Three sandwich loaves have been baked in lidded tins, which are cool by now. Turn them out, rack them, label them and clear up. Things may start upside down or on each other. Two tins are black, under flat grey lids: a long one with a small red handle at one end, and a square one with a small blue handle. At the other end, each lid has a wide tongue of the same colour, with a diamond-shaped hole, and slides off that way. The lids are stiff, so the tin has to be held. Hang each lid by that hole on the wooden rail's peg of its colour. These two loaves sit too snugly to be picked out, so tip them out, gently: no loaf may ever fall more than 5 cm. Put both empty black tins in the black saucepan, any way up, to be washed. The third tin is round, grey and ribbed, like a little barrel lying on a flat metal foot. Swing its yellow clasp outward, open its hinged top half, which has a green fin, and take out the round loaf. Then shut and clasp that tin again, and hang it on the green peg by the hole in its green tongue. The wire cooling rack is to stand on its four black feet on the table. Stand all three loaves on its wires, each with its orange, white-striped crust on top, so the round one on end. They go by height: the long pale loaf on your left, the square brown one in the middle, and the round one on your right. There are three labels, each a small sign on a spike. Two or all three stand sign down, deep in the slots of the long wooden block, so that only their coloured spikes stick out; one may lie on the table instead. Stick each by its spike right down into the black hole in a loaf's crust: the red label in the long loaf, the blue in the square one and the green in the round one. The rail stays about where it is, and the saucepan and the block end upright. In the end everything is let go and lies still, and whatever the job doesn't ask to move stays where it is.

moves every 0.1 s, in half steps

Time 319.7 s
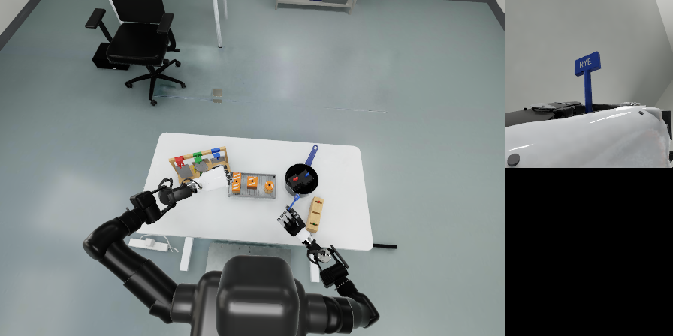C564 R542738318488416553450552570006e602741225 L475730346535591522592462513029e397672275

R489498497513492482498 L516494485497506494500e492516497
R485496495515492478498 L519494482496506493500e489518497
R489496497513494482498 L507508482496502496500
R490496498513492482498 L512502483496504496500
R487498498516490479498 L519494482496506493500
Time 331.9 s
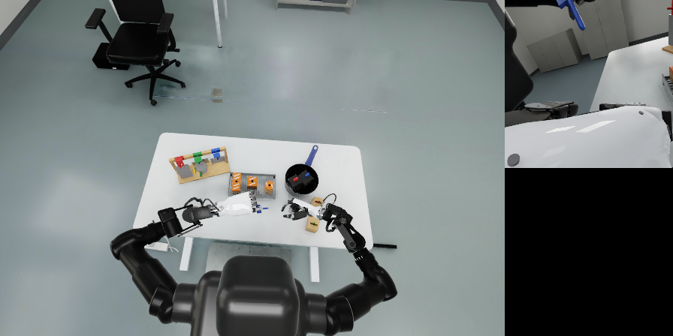C564 R538757318403510478482533593023e613722246 L510729317572569493569428505006e398709278

L516520615474462505499e536508535
L517528633467454506499e550508543
L513540640464450509499e561506549
L510552635462448515499e571502551
L503562622461446520499e580498551
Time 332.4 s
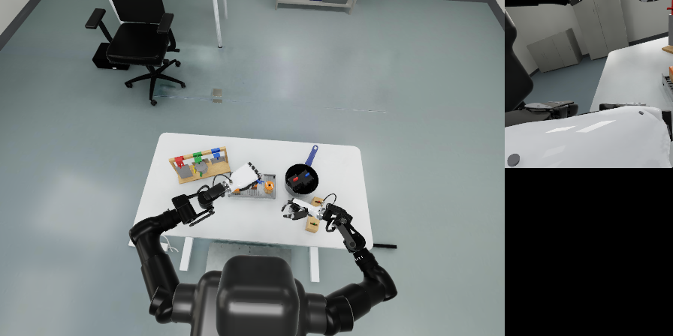C564 R538757318403510478482533593023e613722246 L510739350566575501563443553006e409710287

L501564596461450526499e585492548
L497564569463454528499e587488541
L496558545465460530499e588484534
L494548523470468532499e584482527
L496534504477476531499e575482520
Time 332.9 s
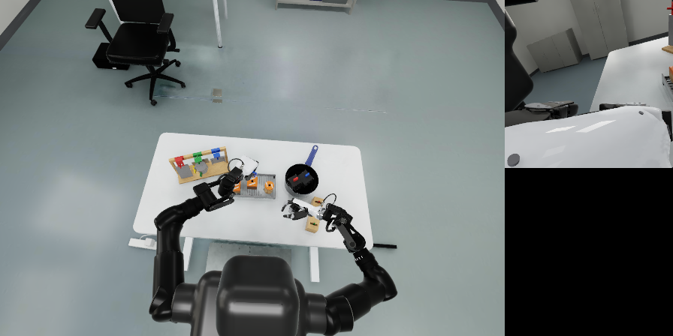C564 R538757318403510478482533593023e613722246 L505757367543590497542483589006e430707297

L494524494481482526499e562484513
L497514491485486520499e549488508
L502506493493492513499e531494503
L507502496e516498502
L506502497
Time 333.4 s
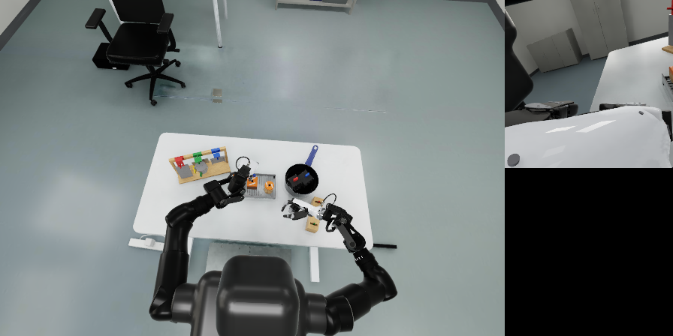C564 R538757318403510478482533593023e613722246 L503761366529595491533499594006e439704299

hold
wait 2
L501506499499500496499
L501510499499500493499
L500508500
L499506501499500496499
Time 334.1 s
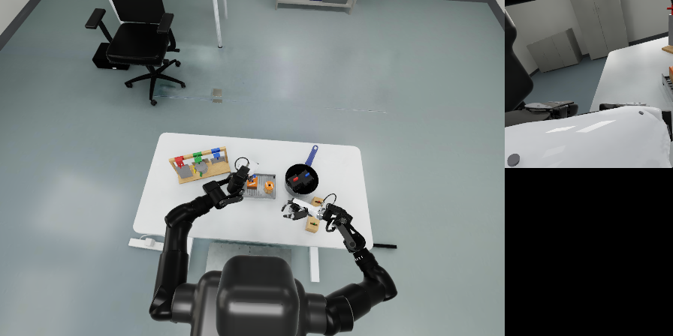C564 R538757318403510478482533593023e613722246 L504762365532594490533499594006e439705299

L500508500500500494499
L496508501
L497508500
L499508501
L500508500
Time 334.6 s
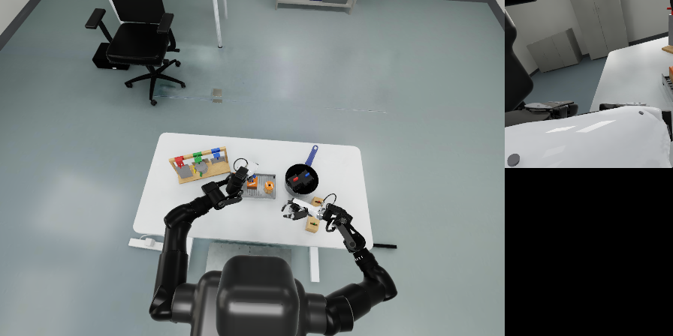C564 R538757318403510478482533593023e613722246 L504764365534594490533498594006e438706298

L500508500e501492501
L500510500e501490501
L501502504
L499504504
L501508501
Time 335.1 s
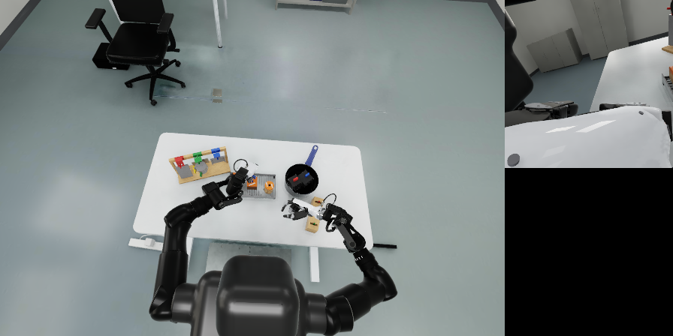C564 R538757318403510478482533593023e613722246 L504766366534594490533498594006e438706298

L500508500
L501506499
hold
hold
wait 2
L500506500
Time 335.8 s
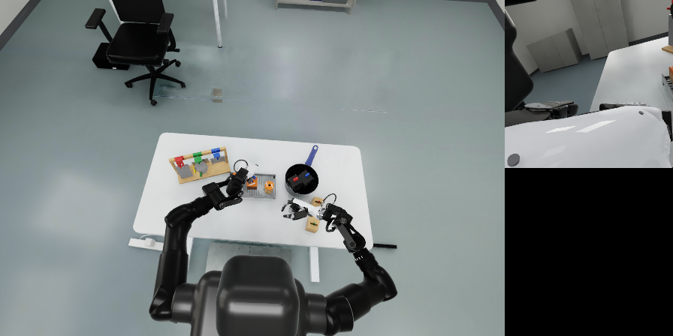C564 R538757318403510478482533593023e613722246 L504767365534594490533498594006e438706298

L500512500
L500512500
L500512500
L500510500
L500510497
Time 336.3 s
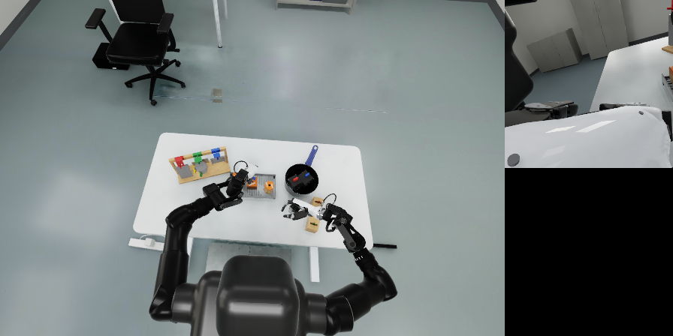C564 R538757318403510478482533593023e613722246 L504770366534594490533498594006e438708298

L500510497
L500510497
L500510497
L500510497
L499512496
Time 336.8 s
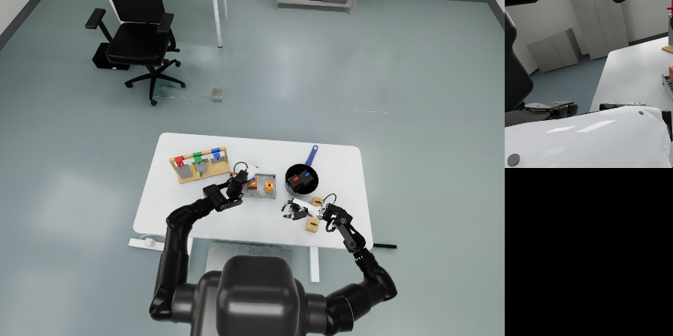C564 R538757318403510478482533593023e613722246 L504771365534594491533497594006e439708298

L499510496e500492503
L499510496e500492503
L499508499
L499512496
L497516494
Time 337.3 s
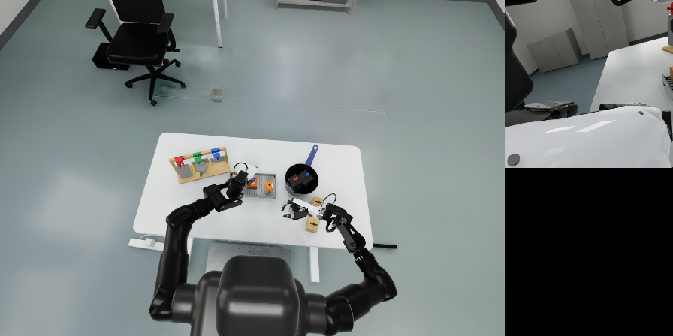C564 R538757318403510478482533593023e613722246 L504772366534594492533497594006e439708298

L497516494
L496516493
L495516491
L495516491
L495516491
L495516491
L495516491
L495516491
L495516491
L497508494497500500499
L500500500500500500499
L500500500500500500527
L499502499500500500527
L499502499500500500514
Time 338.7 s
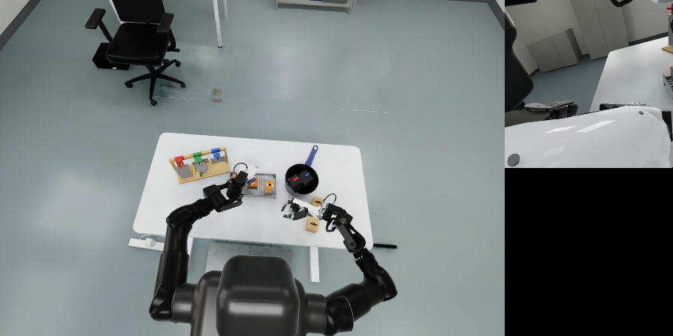C564 R538757318403510478482533593023e613722246 L504773366535593492533496594021e439708298

L500500500500500500505
hold
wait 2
L500482500
L501464499
L501452499
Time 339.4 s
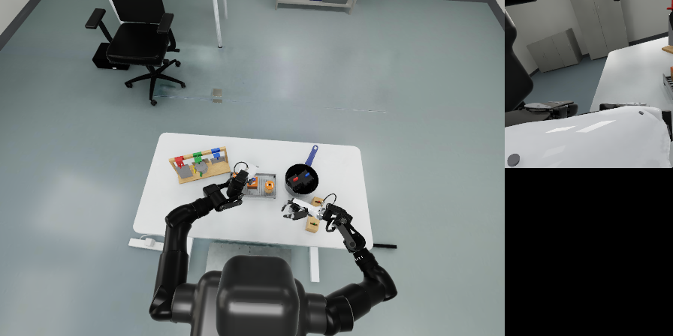C564 R538757318403510478482533593023e613722246 L504769365535593492533496594022e438706298

L501454499
L500472500
L499488501
hold
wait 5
R508502509503504497500e500502497
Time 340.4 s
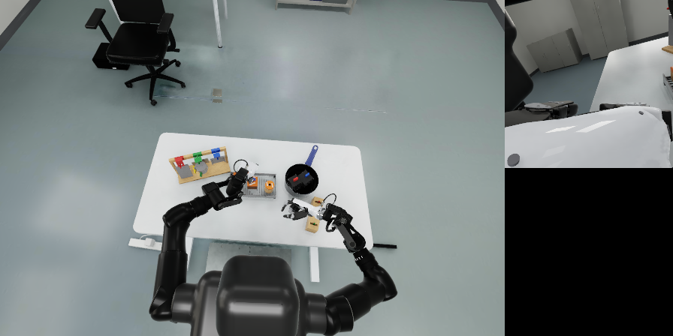C564 R539757318403510478483533593023e613723246 L504764365535593492533496594022e437704299

R533512532509512495500e499508493
R567522558517522489500e496514484
R600534576524532485500e496520476
R624540575524538482500e494524470
R640548559522538476500e494526467
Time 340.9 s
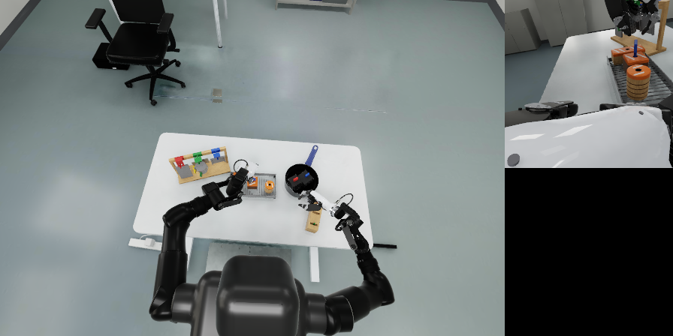C564 R559763333403524502506517598023e612726242 L504764365535593492533496594022e437704299

R645548541520534475500e492524466
R633546522515528478500e492520469
R606540506509522480500e495516474
R564526500504514487500e496510484
R523512498e499504493
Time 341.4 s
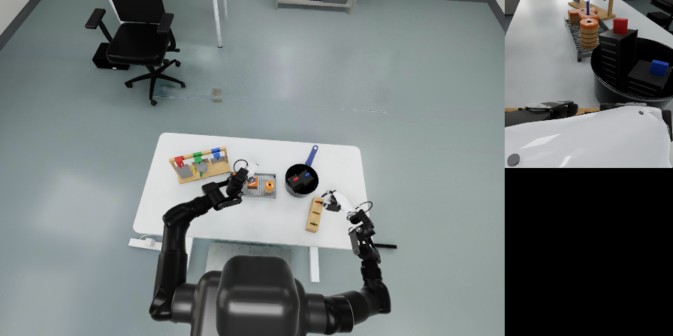C564 R589772339413541528530500595023e611731235 L504764365535593492533496594022e437704299

R504502499
hold
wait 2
R497514500
R496524501
R493524498
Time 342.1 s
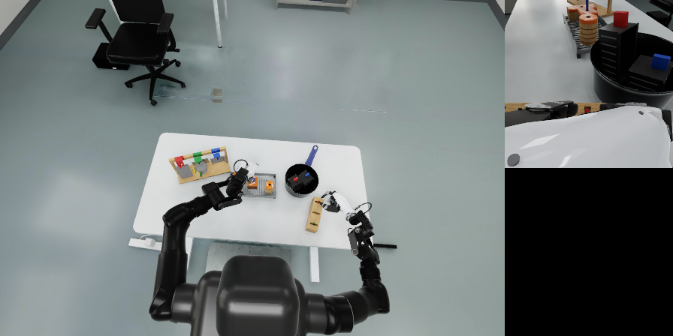C564 R589775339413541528531500595023e610732235 L504764365535593492533496594022e437704299

R493518501
R493518501
R493518501
R494516500
R494514500
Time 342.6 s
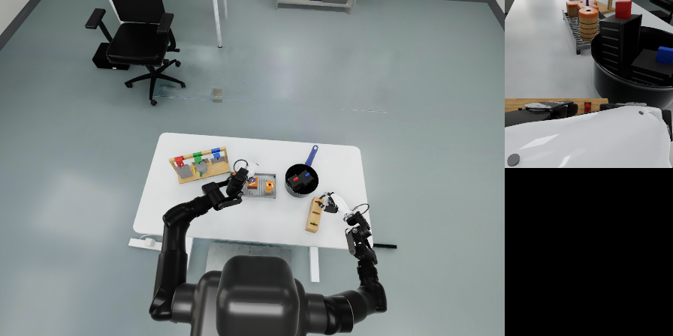C564 R588779339413541528531500595023e609733236 L504764365535593492533496594022e437704299

R494516500
R496514501
R496508501499498501474
R497502500500498500474
R497502500
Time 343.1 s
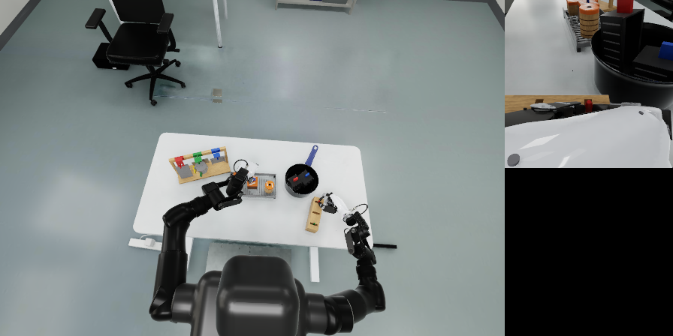C564 R588781339413541528530500595007e609734236 L504764365535593492533496594023e437704299

hold
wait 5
R500480500
R500460500
R501444501
R503446500
